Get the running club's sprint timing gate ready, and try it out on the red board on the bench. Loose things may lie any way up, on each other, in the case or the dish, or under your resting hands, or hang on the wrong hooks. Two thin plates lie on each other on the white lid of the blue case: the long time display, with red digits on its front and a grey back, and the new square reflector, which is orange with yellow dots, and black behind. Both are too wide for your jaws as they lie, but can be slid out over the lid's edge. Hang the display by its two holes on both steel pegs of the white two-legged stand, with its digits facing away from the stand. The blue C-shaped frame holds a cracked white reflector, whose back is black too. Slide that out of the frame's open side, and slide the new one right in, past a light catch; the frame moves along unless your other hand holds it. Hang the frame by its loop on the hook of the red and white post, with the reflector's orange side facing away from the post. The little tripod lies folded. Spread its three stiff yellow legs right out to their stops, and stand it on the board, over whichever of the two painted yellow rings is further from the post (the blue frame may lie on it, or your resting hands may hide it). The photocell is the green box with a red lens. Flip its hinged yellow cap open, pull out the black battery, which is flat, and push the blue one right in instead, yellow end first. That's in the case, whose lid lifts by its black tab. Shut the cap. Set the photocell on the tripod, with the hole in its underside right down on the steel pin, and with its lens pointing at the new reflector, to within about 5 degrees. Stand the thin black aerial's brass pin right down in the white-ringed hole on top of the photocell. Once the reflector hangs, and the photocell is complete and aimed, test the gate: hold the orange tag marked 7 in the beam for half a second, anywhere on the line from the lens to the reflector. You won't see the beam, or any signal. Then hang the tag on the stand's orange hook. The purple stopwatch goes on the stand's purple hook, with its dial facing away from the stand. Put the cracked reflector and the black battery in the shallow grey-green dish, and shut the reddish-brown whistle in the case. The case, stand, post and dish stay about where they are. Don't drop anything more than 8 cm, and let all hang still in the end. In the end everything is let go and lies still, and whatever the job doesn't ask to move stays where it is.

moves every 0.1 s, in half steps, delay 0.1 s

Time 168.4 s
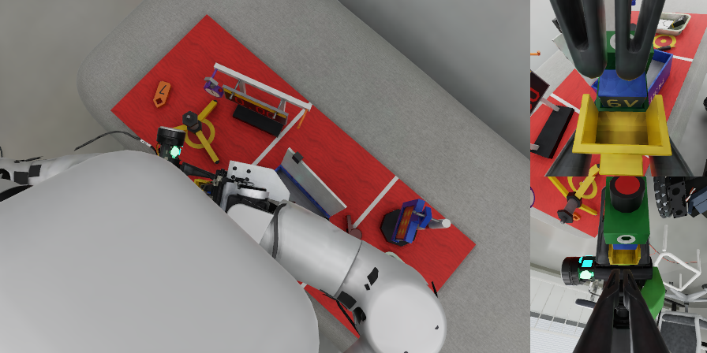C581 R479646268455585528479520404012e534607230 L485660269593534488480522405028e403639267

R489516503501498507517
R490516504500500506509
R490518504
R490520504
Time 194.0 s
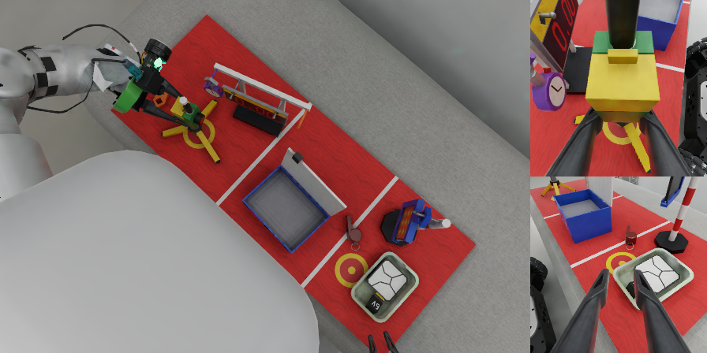C581 R546671213480525595598501521023e534621162 L468670303579547460455501411028e416618295

hold
L500502500500500500515
L500502500500500500515
L500502500500500500512
hold
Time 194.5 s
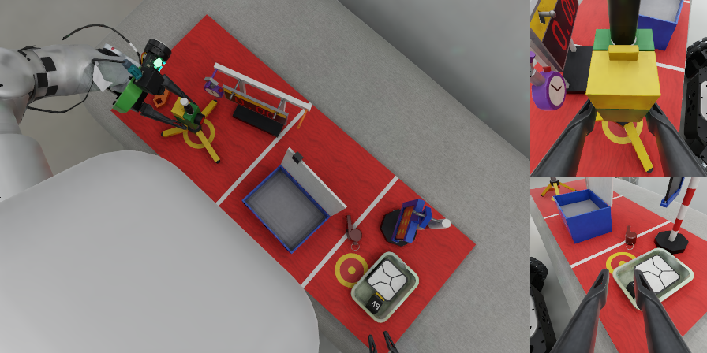C581 R546671213480525595598501521023e534621162 L467670303579548461455501411040e416618295

hold
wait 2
L483488508
L466478517
L462478521
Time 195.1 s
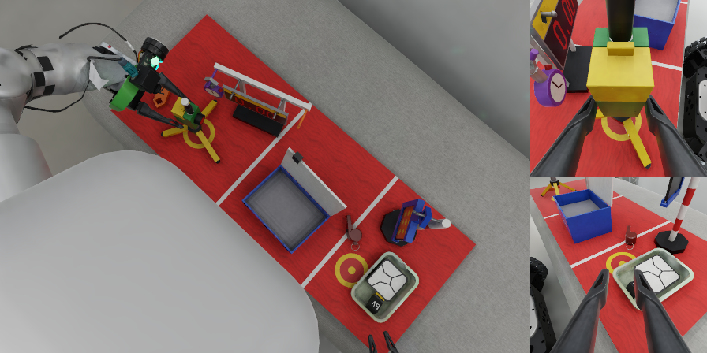C581 R546671213480525595598501521023e534621162 L465669304578547460454501411041e416618295

L467480518
L483488511
L496496504
hold
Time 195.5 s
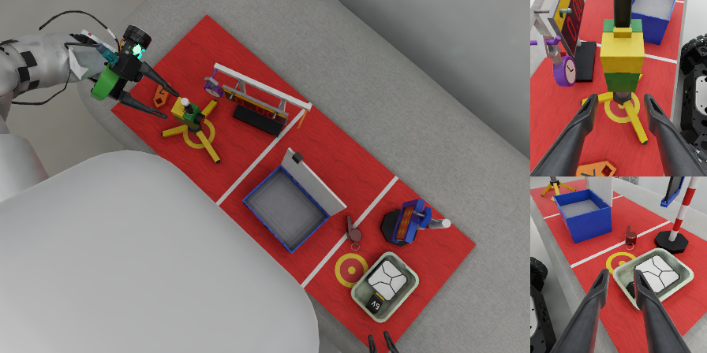C581 R546671213480525595598501521023e534622162 L460666307579548460455501411041e413615295

hold
R497508514494502497500
R497516528489504497500
R494528562476506496509
R491542590463508494509
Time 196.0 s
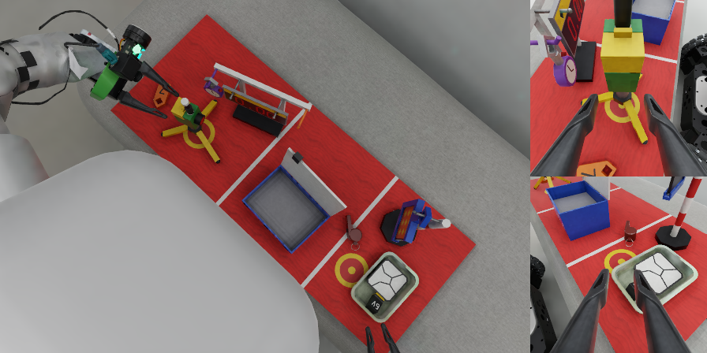C581 R546674217483533593598501518025e534623164 L460666307579548460455501411041e413615295

R490546603462508493512
R490546609460508491508
R490538598466508494505
R491530582473506496500
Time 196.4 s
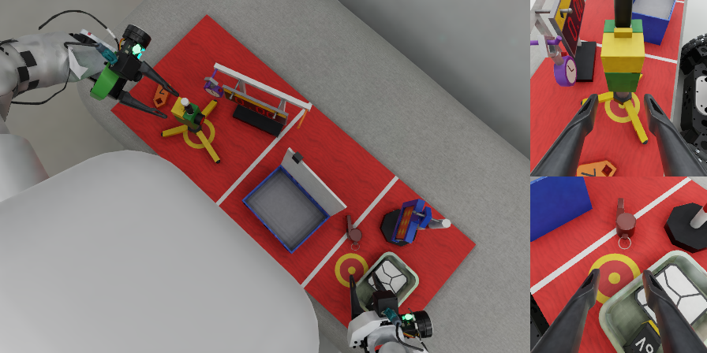C581 R544685238491561579599501511038e535632172 L460666307579548460455501411041e413615294

R494522554482504496500
R497512534490502499500
R500506514
R500500506
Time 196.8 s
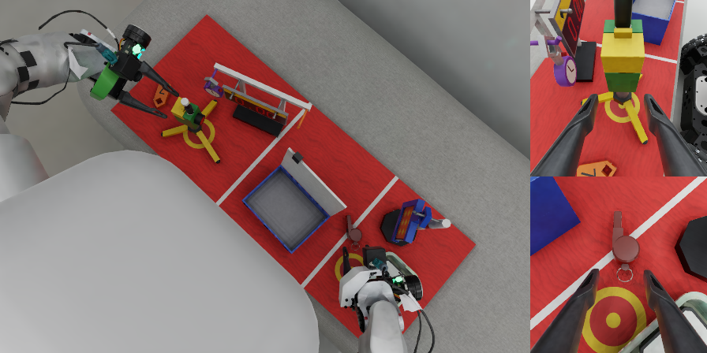C581 R543689247494570571600500508039e535638181 L460666307579548460455501411041e413615294

hold
hold
R503506503
R507512507501500501500
R504514513
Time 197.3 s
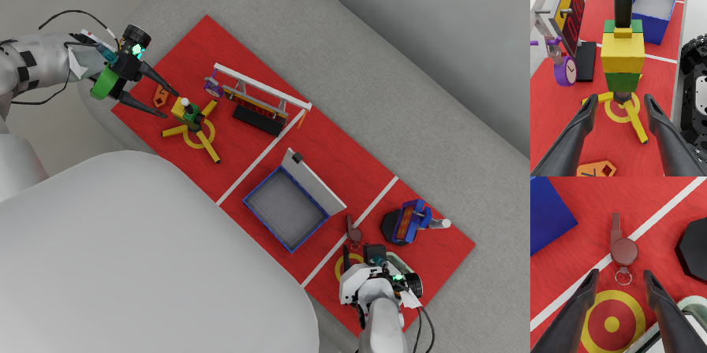C581 R543690249494571571600500508039e534639182 L460666307579548460455501411041e413615294

R501514516
R498516518
R497518520
R497516517
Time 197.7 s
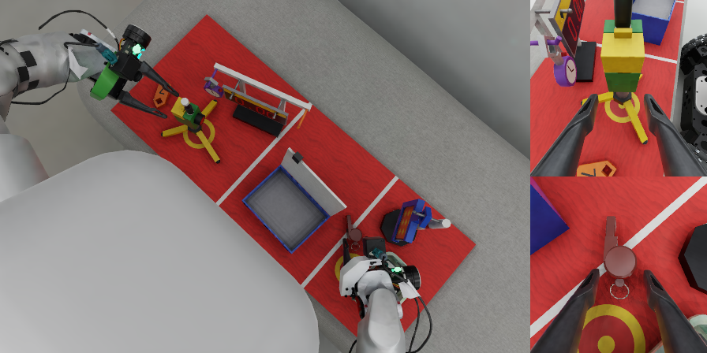C581 R543694252494570571600501508039e533641186 L460666307579548460455501411041e413615294

R497512514
R500506508501500499461
R500502503501500499461
R500500500500500500476
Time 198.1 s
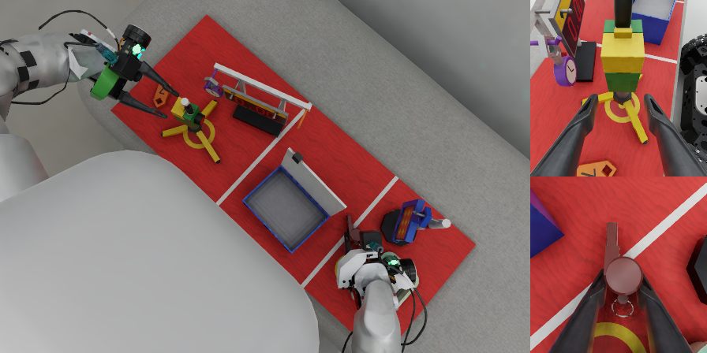C581 R543696254494570571600500508024e533642189 L460666307579548460455501411041e413615294

R500500500500500500477
R500500500500500500477
R500500500500500500477
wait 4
R500482500
R500462500
R492448489499498499490
R479442482499496499490
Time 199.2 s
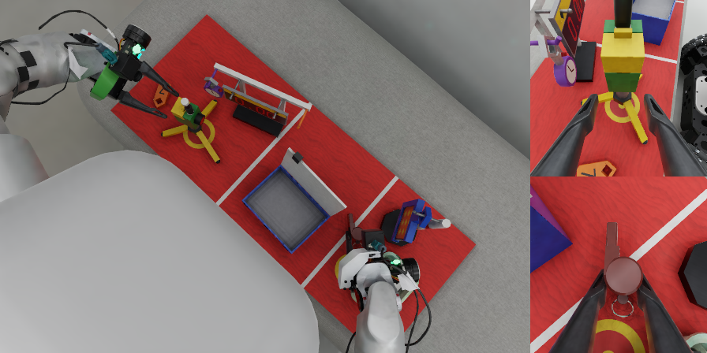C581 R542690254493570571600501509024e534640186 L460666307579548460455501411041e413615294

R456434470499490496490
R435426463499484496490
R431444476497482497490
R435466494497484497490
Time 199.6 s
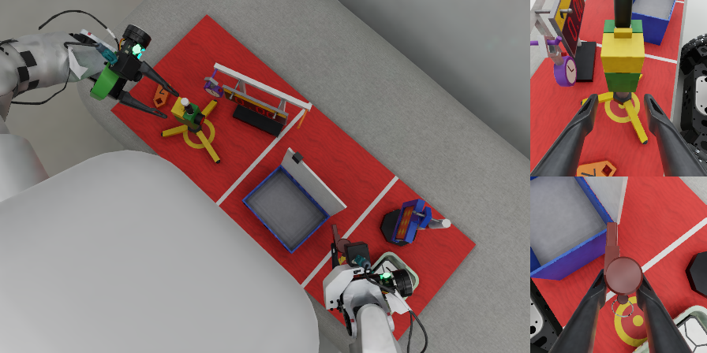C581 R532676249489570570598498518024e536635178 L460666307579548460455501411041e413615294

R435490522500486500490
R435508545501490501490
R442518563501498501490
R449526573501506504490
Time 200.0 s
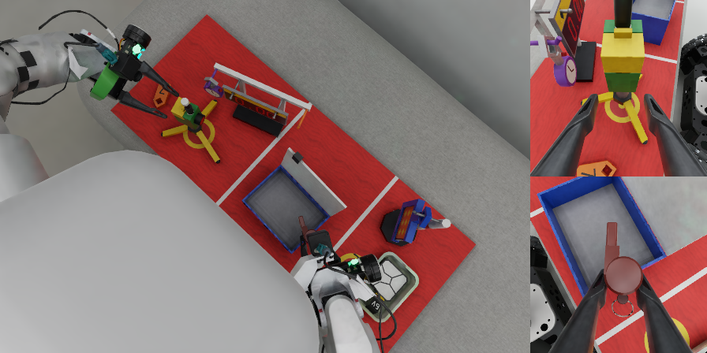C581 R518675255483571568597498526024e534639182 L460666307579548460455501411041e413615294

R464518558501506504490
R479510535500504503490
R493504516e484514513
R497500503e489508500
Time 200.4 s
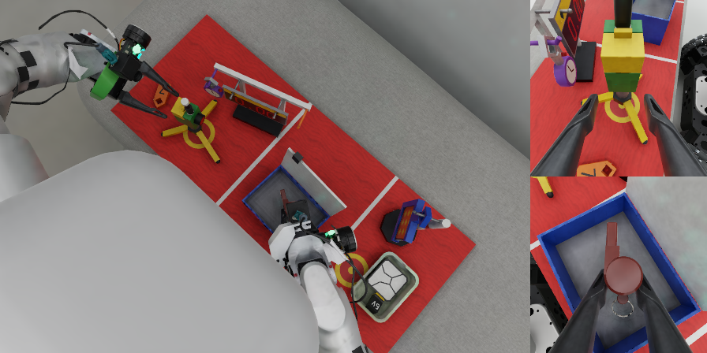C581 R512678265484570569597500522024e530645192 L460666307579548460455501411041e413615294

hold
hold
hold
R500514500
R500526500
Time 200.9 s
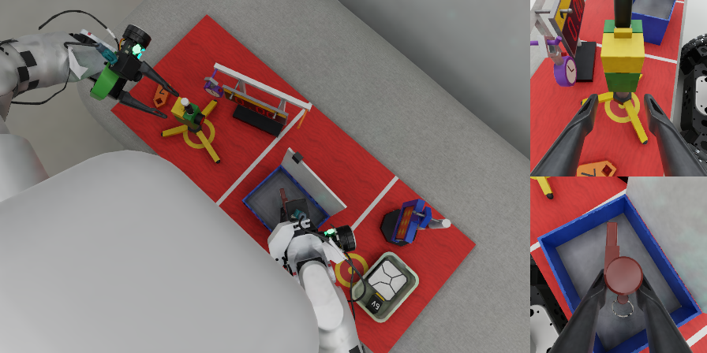C581 R512678265484570569598500522024e528646192 L460666307579548460455501411041e413615294

R499534499497498500490
R499536499
R499526499
R499518499
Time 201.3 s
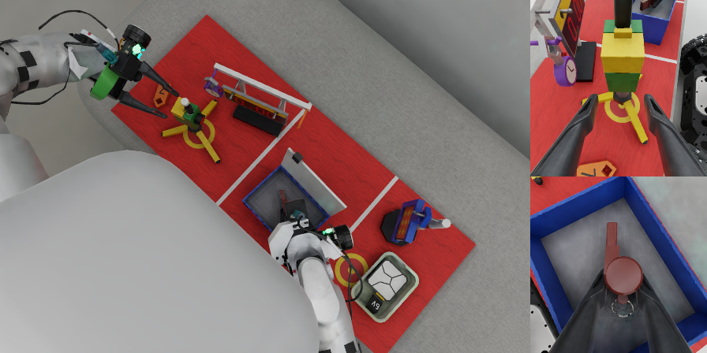C581 R512684265484571569597500523024e527647193 L460666307579548460455501411041e413615294

R500510500499500501514
R499504499499500501514
R499500499500500500511
hold
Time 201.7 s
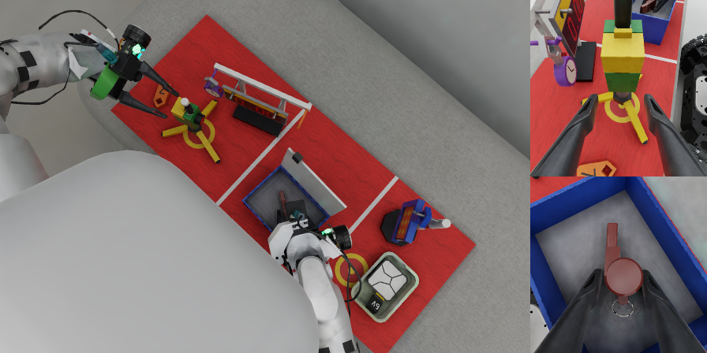C581 R512687265484571568597501523035e526648193 L460666307579548460455501411041e413615294

hold
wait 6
R503490489
R506478477
R506466477504498499500
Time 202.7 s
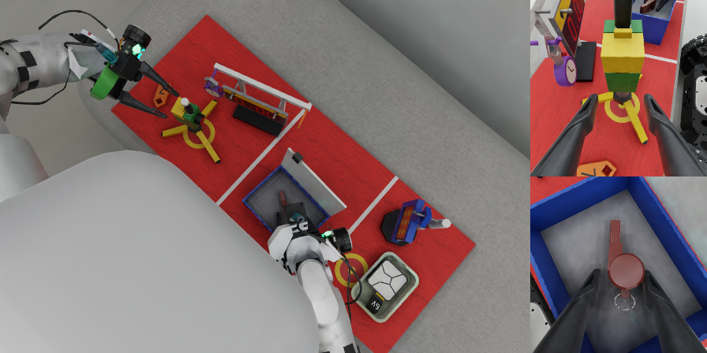C581 R512685263484571568597500523036e527647192 L460666307579548460455501411041e413615294

R503460480507496499500
R494446497518490493495
R486434511533484487495
R484422518545476486489
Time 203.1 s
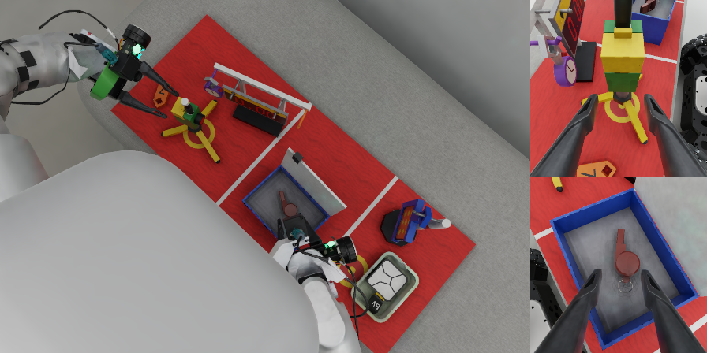C581 R511675261482564574596494528034e530644187 L460666307579548460455501411041e413615294

R489416520550470485491
R505430531547472485490
R517446543544474488494
R525462554535480490500
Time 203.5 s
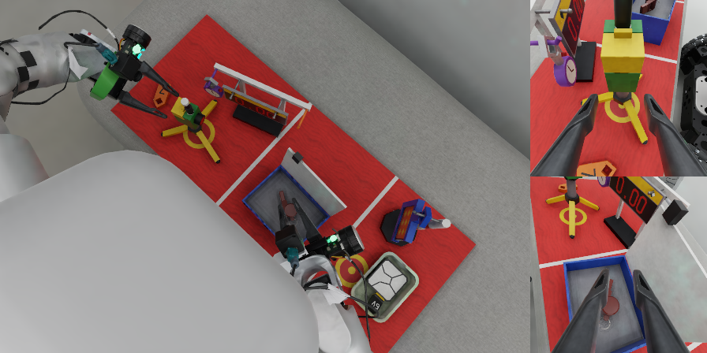C581 R510660267470538588587472541021e533642187 L460666307579548460455501411041e413615294

R529472561528484492500
R521480547520488494500
R513488530513494496500
R506494514507496499500
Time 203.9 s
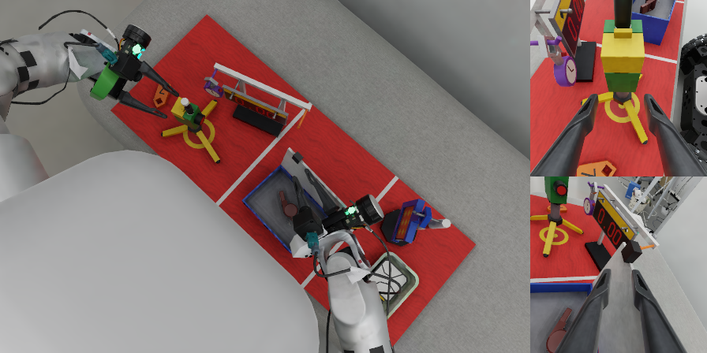C581 R514655276463524590580460544020e534641195 L460666307579548460455501411041e413615294

R501496504
hold
hold
hold
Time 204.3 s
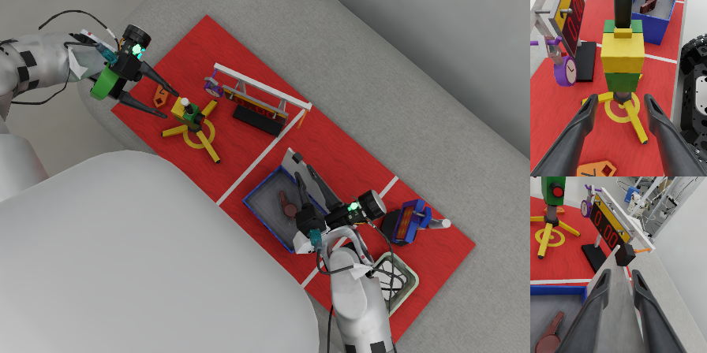C581 R515655278461522590579458544020e534641197 L460666307579548460455501411041e413615294

R494500514
R489502525
R486500525500500497500
R487502518
R475502494507500493500
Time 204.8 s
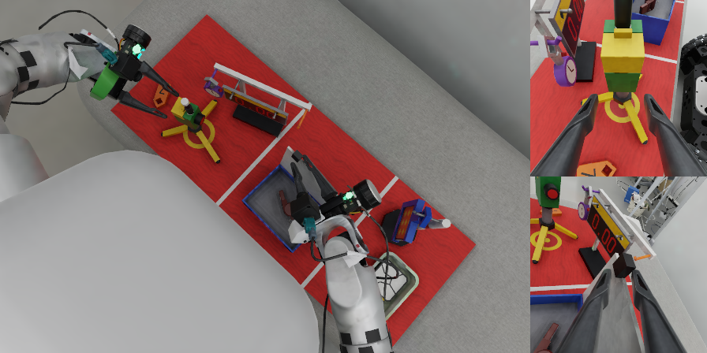C581 R513655282462522590579458544020e533642200 L460666307579548460455501411041e413615294

R462506473510500487500
R456514462510500487500
R455522457509498486500
R456532459509498486500
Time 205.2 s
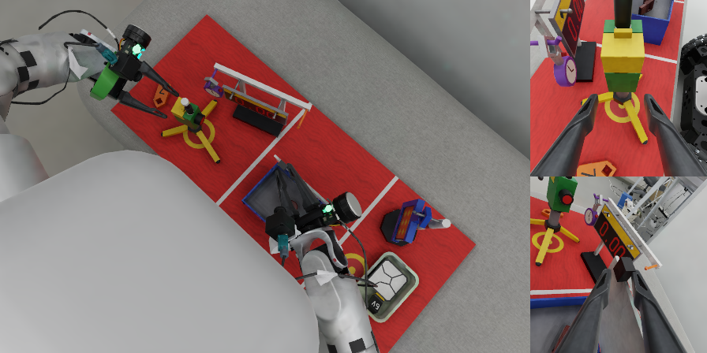C581 R506655277464516592575446539020e531644196 L460666307579548460455501411041e413615294

R459540459509500486500
R462550462506500486500
R469556466504500484500
R476558473507502484500
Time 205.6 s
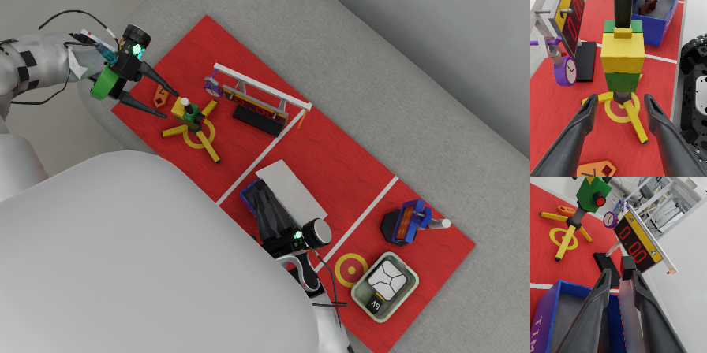C581 R498662269465511593568435534020e528647191 L460666307579548460455501411041e413615294

R479558476510502484500
R479552482513500487500
R485554487510500487500
R490544493509500489500
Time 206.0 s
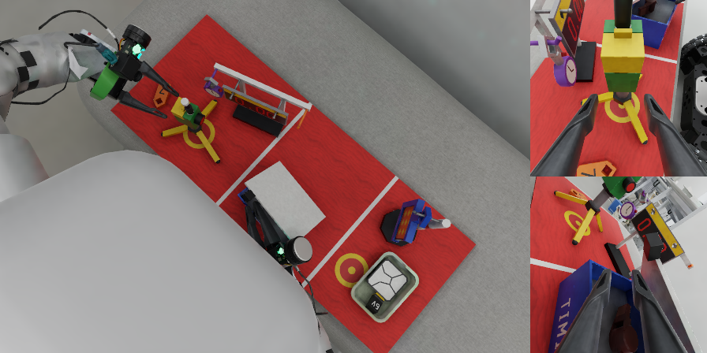C581 R494673265467507594560424527020e523650190 L460666307579548460455501411041e413615294

R496536496506500492500
R499530499506502494500
R497524500504502496500e477510506
R497512500
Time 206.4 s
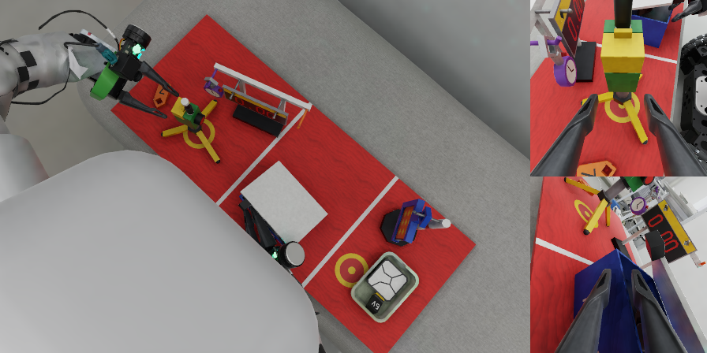C581 R493681264468505594555419523020e519652191 L460666307579548460455501411041e413615294

hold
hold
hold
R506500486
R509500472
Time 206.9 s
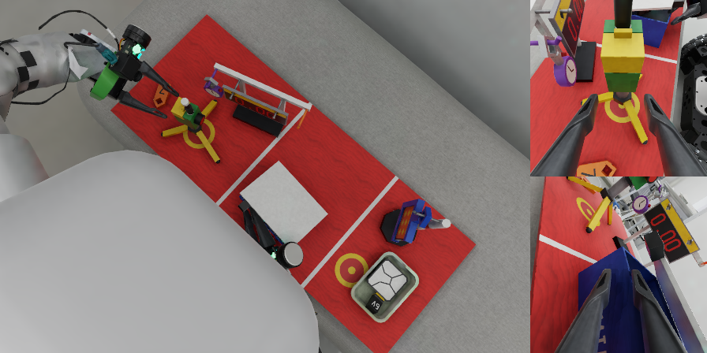C581 R493682264468504595554419522020e518652191 L460666307579548460455501411041e413615294

R510492470
R509482477
R506460489
R501440496
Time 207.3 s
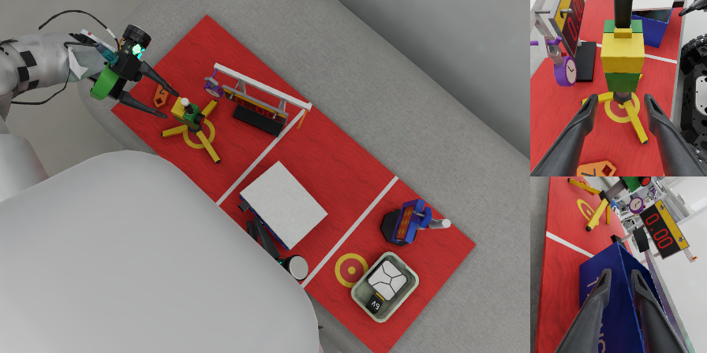C581 R494678259468504595555419522020e520650186 L460666307579548460455501411041e413615294

R501448504
R503462511
R501476535
R500486554
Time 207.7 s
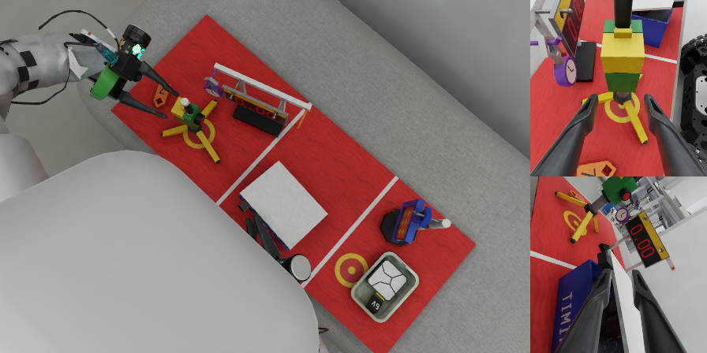C581 R494669261468505595555419523020e523648184 L460666307579548460455501411041e413615294

R498492547
R497500531
R497516514
R496528501
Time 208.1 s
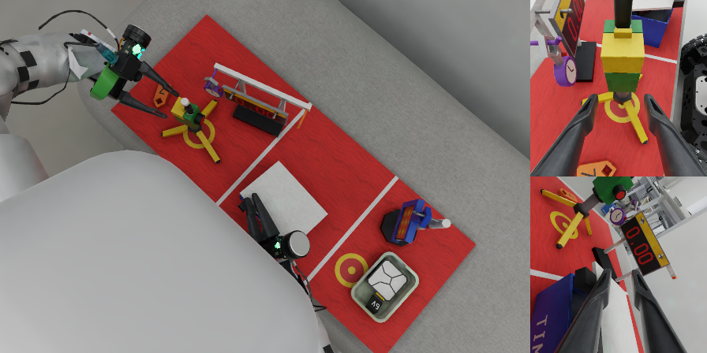C581 R494669269468505595555419522020e522650191 L460666307579548460455501411041e413615294

R494530497
R494526497
R496512499
R497504500
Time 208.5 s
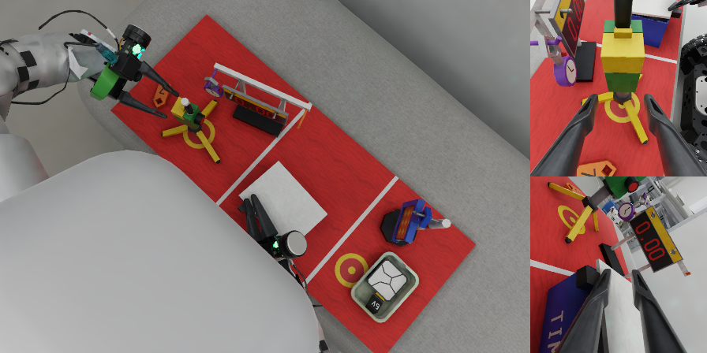C581 R493674268468505595554419522020e520651192 L460666307579548460455501411041e413615294

hold
hold
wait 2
R499502499
R499504499
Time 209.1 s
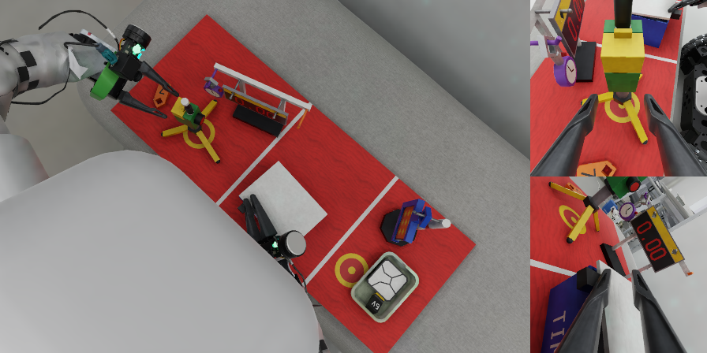C581 R493674268468505595555419522020e520651192 L460666307579548460455501411041e413615294

R500506500
R500504500
R500504500
R500506500
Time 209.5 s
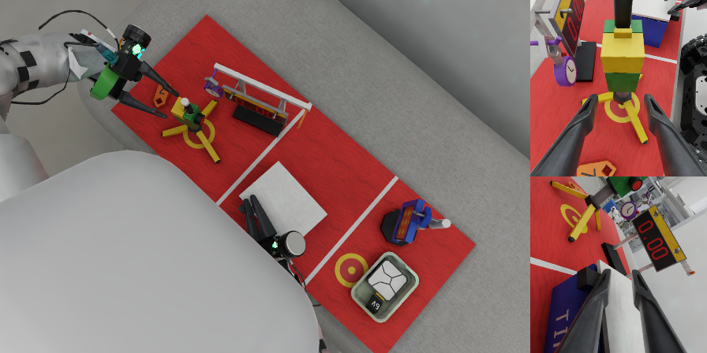C581 R493675268468505595554419522020e519651193 L460666307579548460455501411041e413615294

R499506499
R499506499
R500506500
R500506500
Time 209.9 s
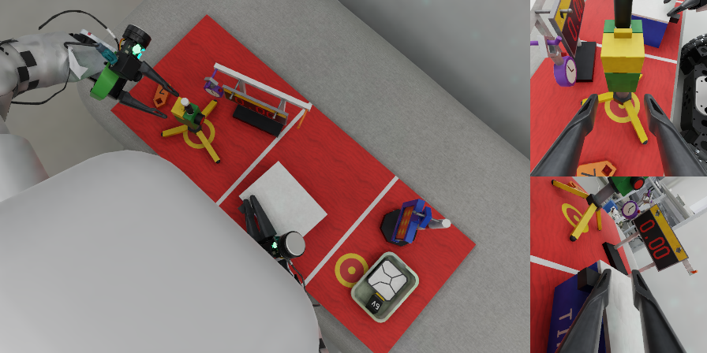C581 R493676268468504595555419522019e519652193 L460666307579548460455501411041e413615294

R500500500
R500500500500500500500
hold
hold
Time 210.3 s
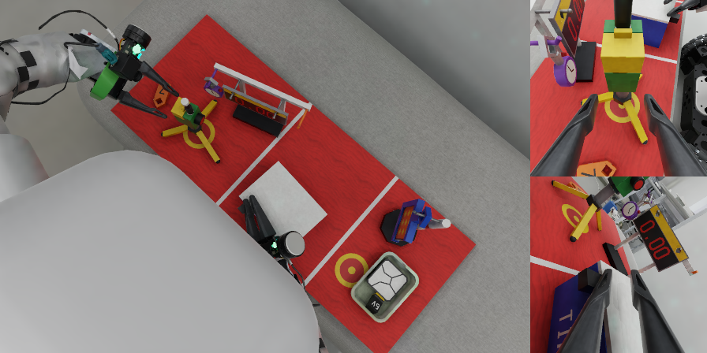C581 R493676268468504595555419522018e519652193 L460666307579548460455501411041e413615294

hold
hold
R500490497 L496506504511506503500
R501480493 L493512510525510506500
R510478470499500499500 L486518520545516509500
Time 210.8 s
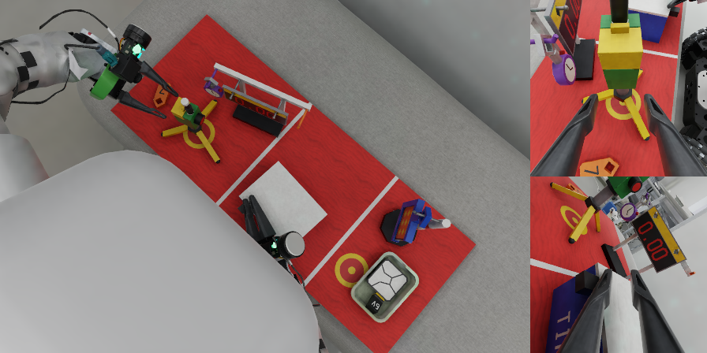C581 R493675268468503595555419522018e520651192 L459667307577551461452505413041e413615295

R520480452497502497500 L480524525559524509500
R537488441490516499500 L479528530559530514500
R551492435484526499500 L479530530556534520500
R567492423477536500500 L480532531549540524500
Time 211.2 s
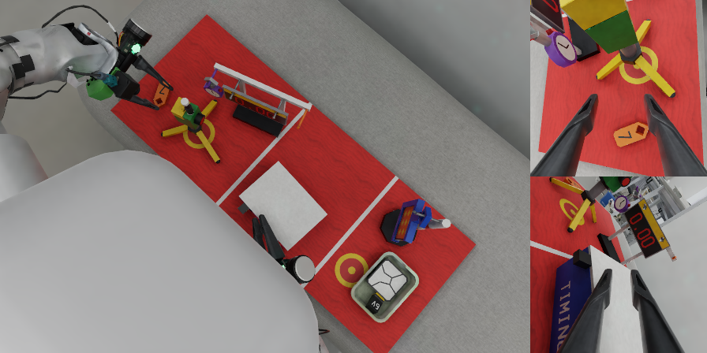C581 R498671258475508596556420521018e524647181 L455673313564572473434533433041e413614295

R578490411475546500500 L481536530541544530500
R580492407473546498500 L483534528535550530500
R577492410473544501500 L486532525530554530500
R565492424476538501500 L491532520527554530500
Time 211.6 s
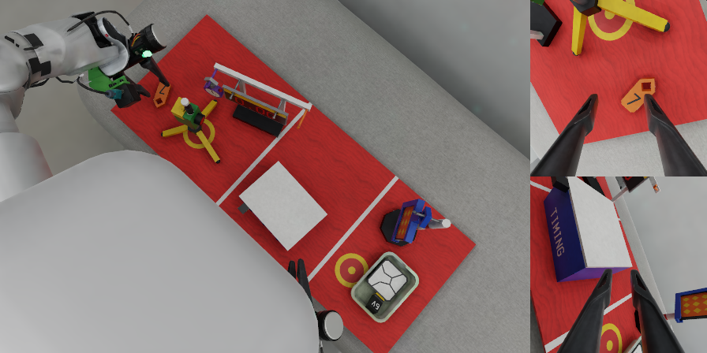C581 R513669242503524597561423517018e528636167 L450679318540589479411532467041e417615296

R553492437480530500500e504446465 L493530516525556531500
R536494459487520499500e497464475 L494526511528552528500
R521498473492512500500 L500522508531548526500
R510498487497506500500 L501516504523534517500
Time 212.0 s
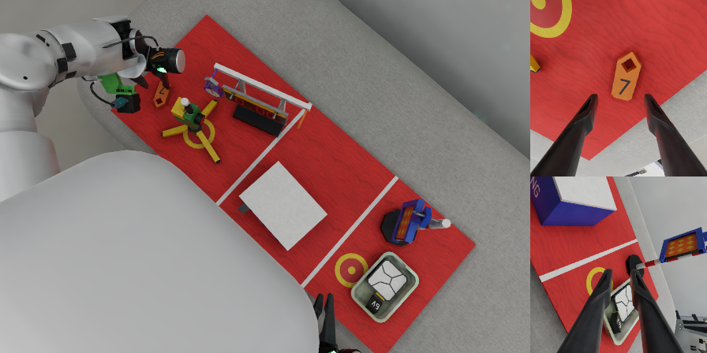C581 R525668228526538589565425513018e529625159 L448686323508599492402509515041e424617299

R503500497 L503510503516522510500
L500504500508510506500
hold
hold
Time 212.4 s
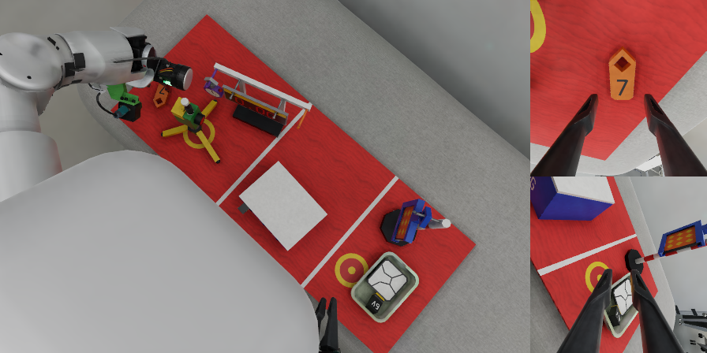C581 R525668227527538588565425512018e530624159 L448688323500600500404500529041e425617299

hold
hold
L500520503
L500540506
L500544500
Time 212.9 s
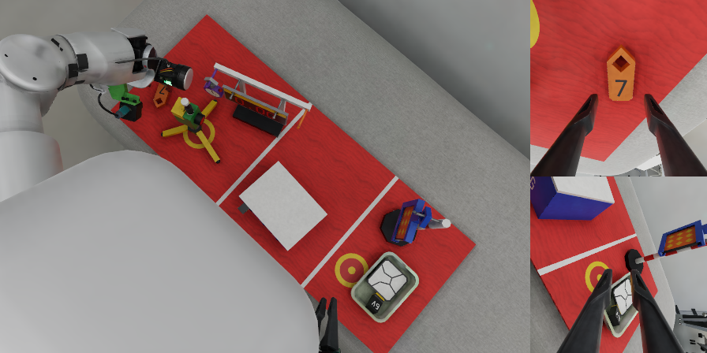C581 R525668227527538588565425512018e530624159 L448689324501600501404500529041e426618299

L500538497
L500522497497500500460
L500508497497500500460
L501502496499500501475
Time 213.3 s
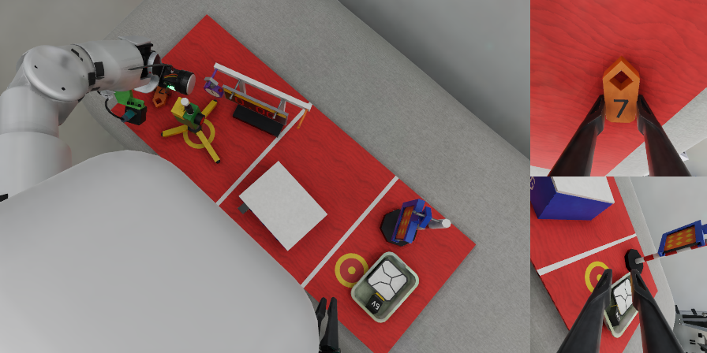C581 R526668227527538588565425512018e530624159 L448696324500600501404500529025e430624298

L501502496499500501478
L503502497499500499478
L503502497499500499478
L501502496
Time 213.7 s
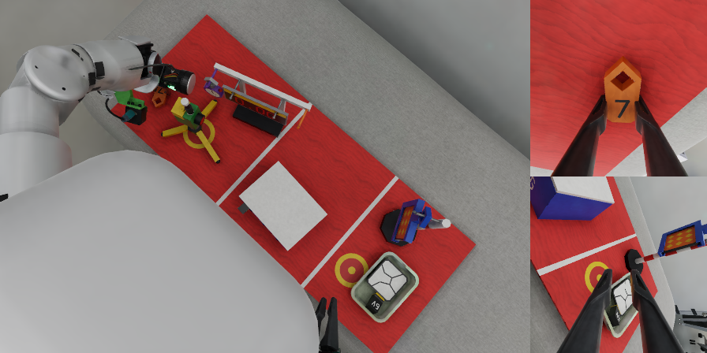C581 R526668227527538588565425512018e530624159 L448696324500600501404500528023e430624298

L501502496
hold
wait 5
L501486496
L501470496
